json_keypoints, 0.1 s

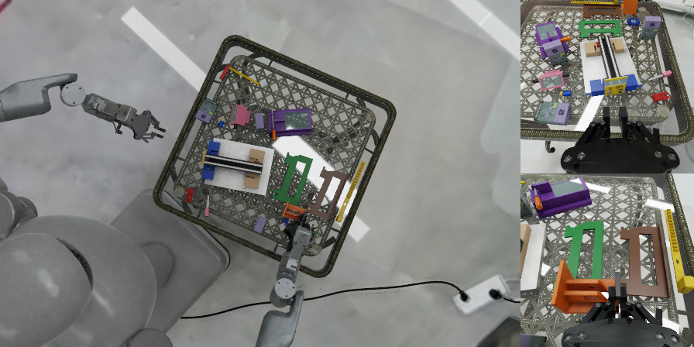R 508 -283 78, 78 38 -50, 44 -90 0, 5. L 382 197 184, 37 -79 -49, -91 -42 -1, 12. Camera 414 -191 1491, 7 7 -99, 71 -70 0
{"right": {"points": [414.5, -328.1, 138.8, 502.2, -271.5, 78.4, 513.1, -293.8, 78.3]}, "left": {"points": [337.6, 292.3, 242.4, 367.3, 190.8, 183.4, 396.3, 204.1, 183.7]}}

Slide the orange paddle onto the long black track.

{"right": {"points": [433.7, -308.9, 141.1, 520.7, -250.7, 81.6, 530.1, -268.3, 81.5]}, "left": {"points": [337.7, 292.0, 242.5, 367.9, 190.7, 183.6, 396.0, 203.6, 183.9]}}
